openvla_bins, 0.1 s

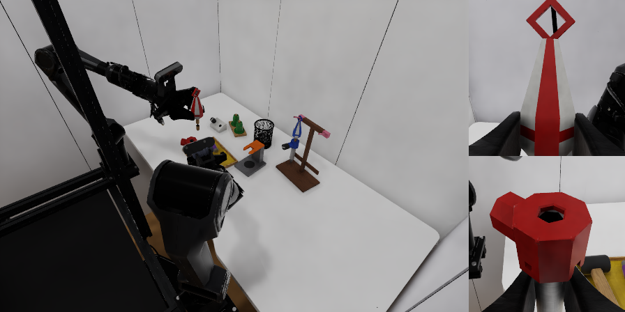R -124 -9 734, -51 -45 73, 86 -34 38, 18. L -98 -113 625, 77 42 -48, -63 60 -49, 30. Camera 696, 0 -75 -67

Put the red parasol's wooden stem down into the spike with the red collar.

128 128 128 128 128 127 0 127 128 128 128 128 128 0
